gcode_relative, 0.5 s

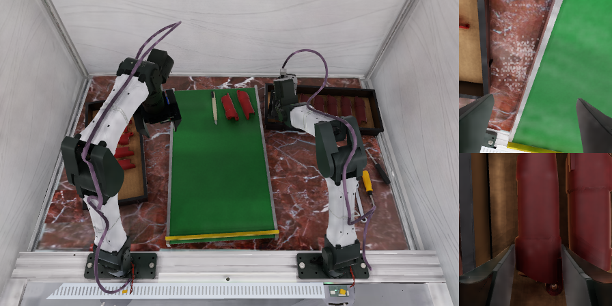R 545 -195 28, 74 -7 -67, -9 -100 0, 40. L 359 200 182, 21 8 -97, 31 -95 -1, 74. Camera -182 6 952, 51 -1 -86, 0 -100 1

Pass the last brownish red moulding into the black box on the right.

T1 G91 G1 X-0.2 Y-1.0 Z-1.5 A-0.1 B0.1 C-0.1 S55.4
T2 G91 G1 X0.0 Y0.0 Z0.0 A0.0 B0.0 C0.0 S74.0
